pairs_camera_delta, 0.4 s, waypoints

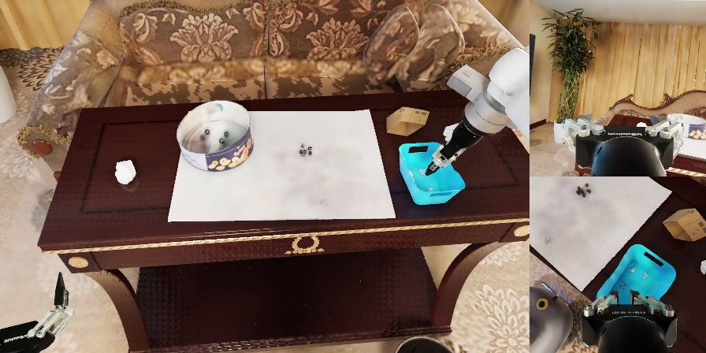R 372 -14 914, -16 50 85, 75 -51 43, 21. L -387 168 670, -22 -77 60, 97 -22 8, 103. Camera 765, 0 -66 -75

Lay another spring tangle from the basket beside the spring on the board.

R: position x=-1 y=+39 z=+58 rotation rx=-0.3 ry=-0.4 rz=-0.4 grip=-1
